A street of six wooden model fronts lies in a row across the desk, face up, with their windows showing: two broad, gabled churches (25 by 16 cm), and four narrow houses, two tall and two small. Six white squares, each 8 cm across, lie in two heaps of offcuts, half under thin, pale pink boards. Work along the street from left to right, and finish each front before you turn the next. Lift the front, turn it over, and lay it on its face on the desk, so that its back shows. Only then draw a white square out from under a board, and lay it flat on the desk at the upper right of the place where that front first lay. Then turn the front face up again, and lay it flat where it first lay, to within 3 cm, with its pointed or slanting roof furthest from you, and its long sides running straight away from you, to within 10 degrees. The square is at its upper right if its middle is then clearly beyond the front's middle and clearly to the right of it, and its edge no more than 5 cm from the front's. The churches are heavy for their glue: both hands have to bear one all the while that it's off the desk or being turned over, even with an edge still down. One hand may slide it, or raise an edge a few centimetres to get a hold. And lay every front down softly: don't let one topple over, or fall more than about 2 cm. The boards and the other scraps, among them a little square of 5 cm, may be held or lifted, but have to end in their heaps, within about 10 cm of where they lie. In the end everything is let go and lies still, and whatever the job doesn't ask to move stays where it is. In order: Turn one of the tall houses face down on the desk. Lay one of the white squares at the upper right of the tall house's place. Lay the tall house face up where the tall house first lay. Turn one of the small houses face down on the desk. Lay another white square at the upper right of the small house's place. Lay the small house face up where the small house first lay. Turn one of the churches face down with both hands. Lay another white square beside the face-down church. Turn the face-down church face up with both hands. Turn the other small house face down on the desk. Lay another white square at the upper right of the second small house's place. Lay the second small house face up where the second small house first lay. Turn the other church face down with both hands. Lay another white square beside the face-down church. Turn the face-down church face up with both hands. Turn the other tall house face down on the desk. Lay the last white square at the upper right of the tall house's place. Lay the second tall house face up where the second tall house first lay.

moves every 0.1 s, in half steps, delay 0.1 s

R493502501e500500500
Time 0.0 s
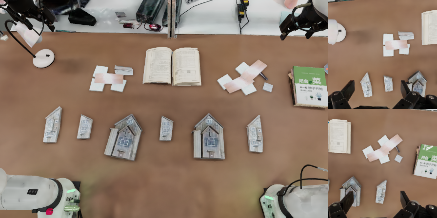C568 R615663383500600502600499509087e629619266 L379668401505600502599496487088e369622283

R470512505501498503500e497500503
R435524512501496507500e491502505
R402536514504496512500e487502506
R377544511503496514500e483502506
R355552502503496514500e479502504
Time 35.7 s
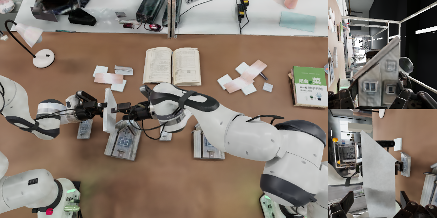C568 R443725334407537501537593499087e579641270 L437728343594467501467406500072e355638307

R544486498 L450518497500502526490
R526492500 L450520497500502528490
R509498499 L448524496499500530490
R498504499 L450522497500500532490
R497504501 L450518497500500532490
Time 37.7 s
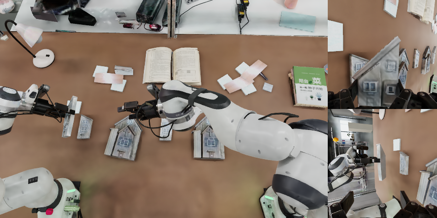C568 R450722333407537500537593499087e584637269 L381754344569572500572431501072e363618268

L450522497499500530490
L447522498500500532490
L447522498500500532490
L447522498500500532490
L446522500500500532490
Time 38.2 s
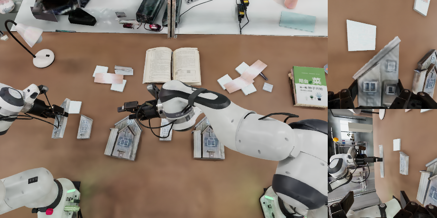C568 R450722333407537500537593499087e584637269 L366761344546589500589454501072e365617265

L447522498500500532490
L447522498500500532490
L444524499500500532490
L444526499500500532490
L451534499500500528490
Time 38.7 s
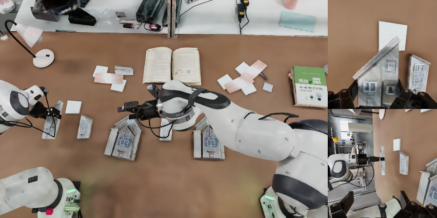C568 R450722334407537500537593499087e584637269 L352767345518598500598482501072e365617267

L453538498500498526490
L465546501501498520490
L476552501500500515490
L490550503500500506490
L494542504
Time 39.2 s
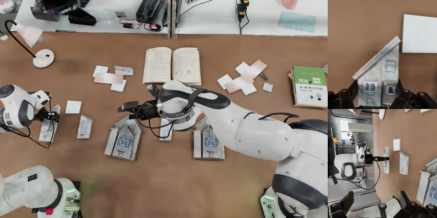C568 R450722334407537500537593499087e584637269 L344778344501600500600499501072e360620277

L497528503
L497520501
L499514502
L499512502
L499506502
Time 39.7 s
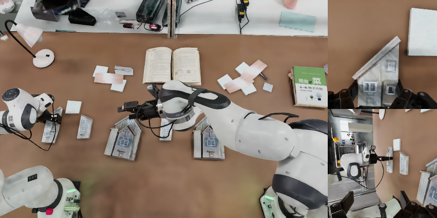C568 R450722334407537500537593499087e584637269 L343785344500600500600500502072e356623284

hold
L499498502501500503516
L500498500501500503516
L500498500500500500516
L499498497500500500509
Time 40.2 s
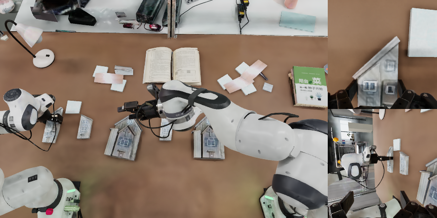C568 R450722334407537500537593499087e584637269 L343786345500600500600500502083e356623284

L501474498
L503456499
L501450498
L499476497
L501488498
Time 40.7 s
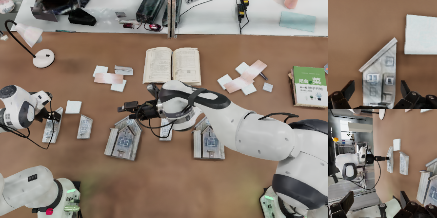C568 R450722334407537500537593499087e584637269 L343778345499600500600501502088e359620277

L502484501
L500478500
L501480498
L501486498
L500486500
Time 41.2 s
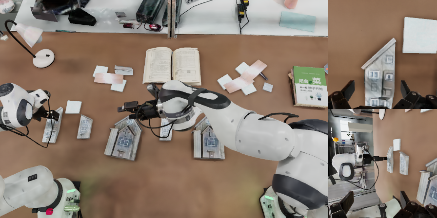C568 R450722334407537500537593499087e584637269 L343774345499600500600501502088e362619273

L500486500
L503486499
L503492499
hold
hold
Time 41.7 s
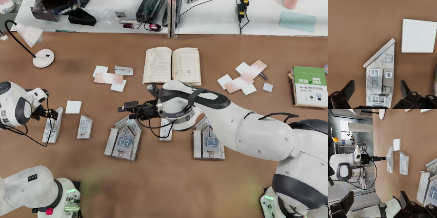C568 R450722334407537500537593499087e584637269 L343771345499600500600501502088e363618270

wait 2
L524500499
L546500497500502500500
L560498496
L553496498
L549498496500502500500
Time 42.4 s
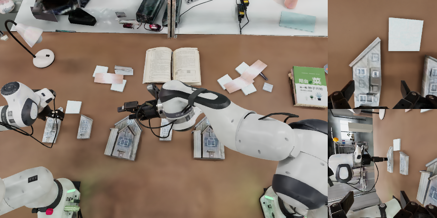C568 R450722334407537500537593499087e584637269 L352771344500600500600500500088e366618269

L553500496
L553498496
L551496497
L553498498502502501500
L553498496
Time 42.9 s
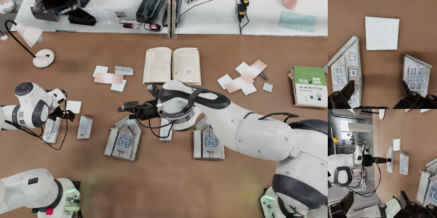C568 R450722334407537500537593499087e584637269 L366771343500600500600500499088e369617267

L553498496
L552496495
L529498497
L525498497500502500500
L527498498
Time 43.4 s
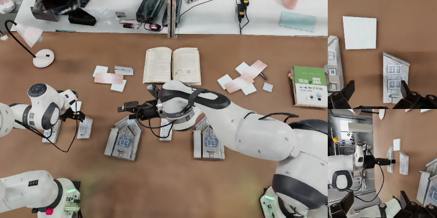C568 R450722334407537500537593499087e584637269 L378771342500600500600500498088e372617266

L536498497
L520498499
L511500500
L513500499
L520500499
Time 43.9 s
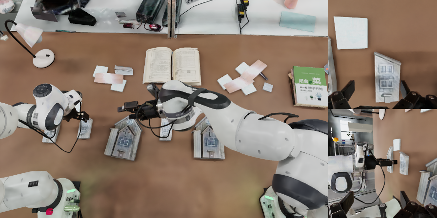C568 R450722334407537500537593499087e584637269 L384770342500600500600500497088e373617266

L517500500
L513500499
L515500500
L515500500
L509500499
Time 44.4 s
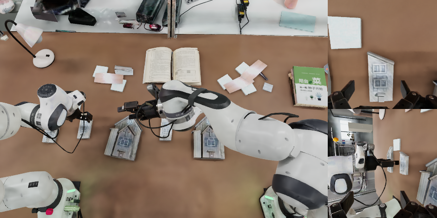C568 R450722334407537500537593499087e584637269 L388770342500600501600500497088e374617266

hold
hold
hold
L500522500
L500546500
R506498496 L499558502
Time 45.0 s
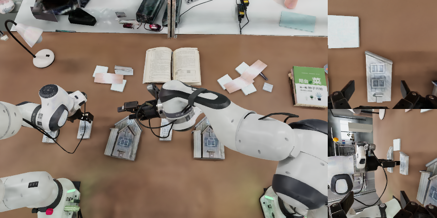C568 R450722334407537500537593499087e584637269 L388773341500600500600500497088e373618268

R512494492 L498552504
R512494492 L498534506
R506494496 L498526504
L500520504
L501516503
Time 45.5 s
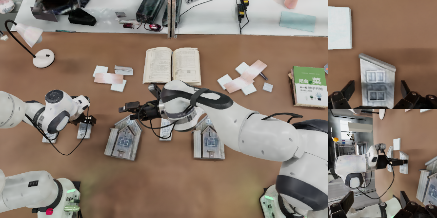C568 R451721333407537500537593499087e585635269 L388784341500600500600500497088e368622283

L501508503
hold
L499500502500502500460
L499500502500502500460
L499500502500500500460
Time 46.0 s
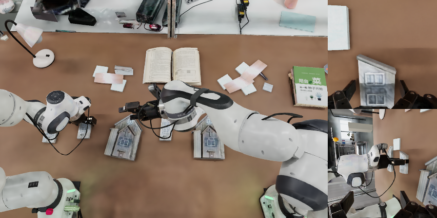C568 R451721333407537500537593499087e585635269 L388785341500600500600500497079e367623285

L500500500500500500460
L498500499500500500460
L498500499500500500460
L498482499500500500460
L498464499
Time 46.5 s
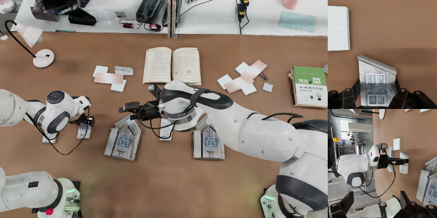C568 R451721333407537500537593499087e585635269 L388785342500600500600500497064e368622284

L507438499500500494490
L514428497500500489490
L515444495499502487490
L523454496500502478490
L535462499500500468490
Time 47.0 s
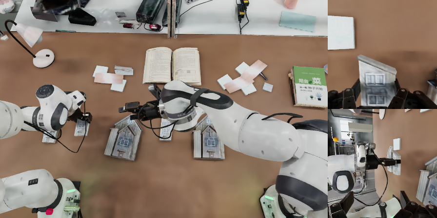C568 R451721333407537500537593499087e585635269 L390771341508600500600492496064e374617267

L542460502501500461490
L542460502501500461490
L540468501501500461490
L538470502501500461490
L540466503500500463490
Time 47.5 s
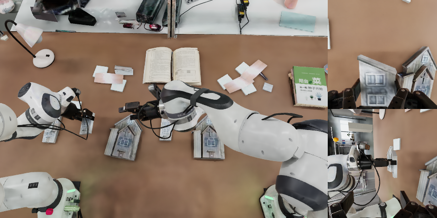C568 R451721333407537500537593499087e585635269 L400762342540592500592460497064e374617261

L540466503500500463490
L539466501500500463490
L538468502500498463490
L537470504500498463490
L537470504502500464490
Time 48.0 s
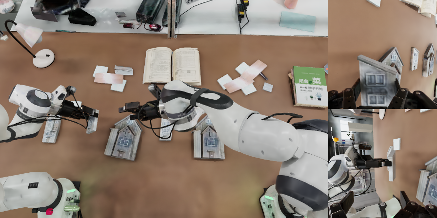C568 R451721333407537500537593499087e585635269 L411754342568573499573432498064e371617263

L537468504502500462490
L537468504500500463490
L537470504500500463490
L537470504500500463490
L537468504500498463490
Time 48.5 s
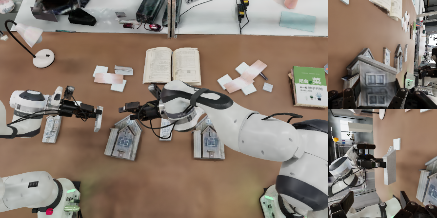C568 R451721333407537500537593499087e585635269 L421745342589546499546411499064e367618271

L535468503500498463490
L535468503500500463490
L535468503500500463490
L535470505500500463490
L535468503502500464490
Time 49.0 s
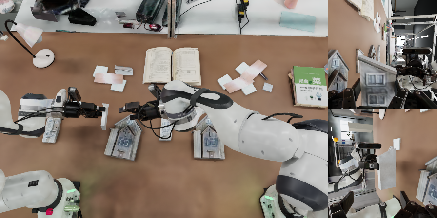C568 R451721333407537500537593499087e585635269 L430737342599513499513401500064e363623285

L535470503502500464490
L535468505500498463490
L535470505500500463490
L535470503499500465490
R481508499 L531474504499500470490
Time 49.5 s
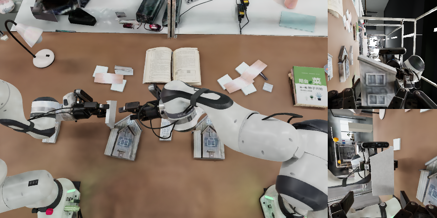C568 R451721333407537500537593499087e585636269 L439728342598479499479402500064e359632300

R466514499 L524478503499498476490
R461518501 L516484504501500481490
R468514504 L507490503501500492490
R479506504
R480506503
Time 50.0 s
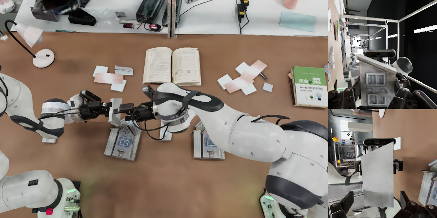C568 R445724332407537500537593499087e581640269 L444724343593463500463407500064e358639308

R483508500
R487506501
R488504502
R486506503
R484506502
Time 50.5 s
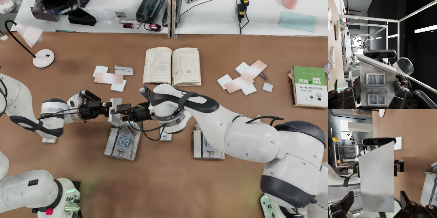C568 R442725332407537500537593499087e578642270 L444724343593464500464407500064e358638308

R488506502500500500460
R495502502500500500460
R497500501500500500460
R497500501500500500460
R497500501500500500460
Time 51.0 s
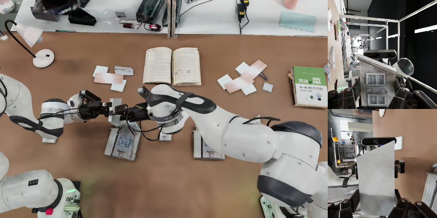C568 R440726332407537500537593500065e577643270 L444724343593464500464407500064e358638307

R497500501500500500460
R497500501500500500460
R498500499500500500460
hold
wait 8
L503502499500500500524
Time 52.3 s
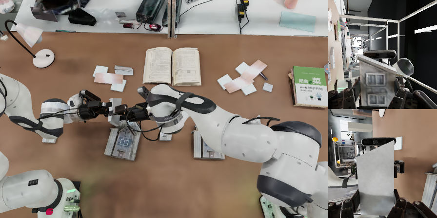C568 R440726332407537501537593499063e577643270 L444724343593464500464407500064e358638307

L503502499500500500524
L503502499500500500524
R503502503 L497500503499500497516
R518496503 L477506504499500497507
R530490499 L464512503
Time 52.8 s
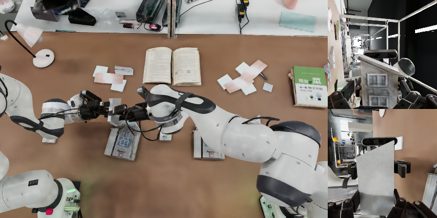C568 R440726333407537501537593500063e577643270 L444725343593464500464407500088e358638307

R545494486501500487490 L460522514502500512500
R547504476499500476490 L467530523503500525500
R536516465499500465490 L481528531503500536500
R528522464500498463490 L489526532504500538500
R524528469499500461490 L495530533504500538500
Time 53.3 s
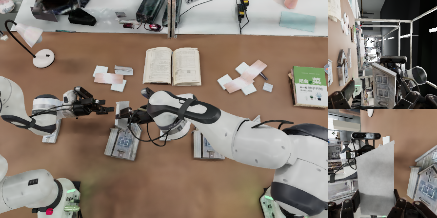C568 R449727328416554501554584500062e582637265 L436732348598482500482402498087e357635303

R524528469499500461490 L495530535503500536500
R524526467501500461490 L494530536503500536500
R527528466501500461490 L494528536502500538500
R529530466500500463490 L495528535502502538500
R528530464499502465490 L495528535502502538500
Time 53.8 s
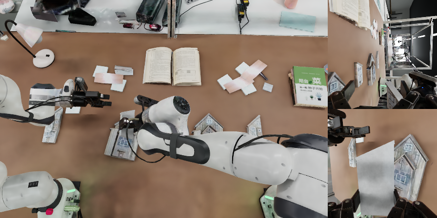C568 R454735318439579500579561501062e581636258 L435740358599517500517402494087e363627294

R528530462499502470490 L494530536502502538500
R528532462500500472490 L495528535504502538500
R528530464501500477490 L495528535502502538500
R527530466501502481490 L492530536502500538500
R524530462500502485490 L491530537502502538500
